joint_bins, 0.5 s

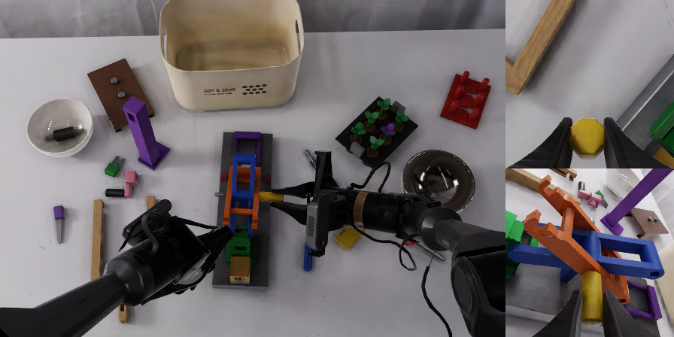R joints 2 119 -55 -77 -54 -2, 392 -62 79, 35 84 -42, 83 -7 55, 15. L joints -45 103 -63 11 46 -85, 283 86 61, 19 3 -98, 58 -81 9, 22. Camera -3 -4 968, 45 -1 -89, -3 -100 0

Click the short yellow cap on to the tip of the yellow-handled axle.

128 128 128 128 128 128 0 165 139 114 56 135 159 0
